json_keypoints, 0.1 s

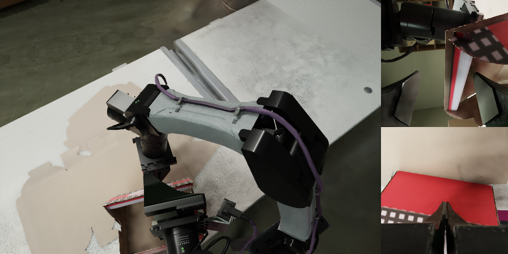R 284 -20 78, -9 20 -98, -27 -95 -17, 0. L 233 -4 203, 92 -35 -16, -15 5 -99, 78. Camera 99 -1 685, 39 -25 -89, -54 -84 0
{"right": {"points": [294.9, -44.0, 194.7, 286.5, -10.8, 79.2, 281.0, -29.8, 75.9]}, "left": {"points": [122.5, 37.5, 222.5, 226.0, -1.9, 155.2, 240.8, -6.6, 251.7]}}

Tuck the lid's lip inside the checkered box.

{"right": {"points": [294.9, -44.2, 194.6, 286.4, -10.8, 79.3, 281.0, -29.8, 75.9]}, "left": {"points": [133.1, 34.9, 217.0, 233.5, -4.6, 145.1, 251.0, -13.2, 241.0]}}
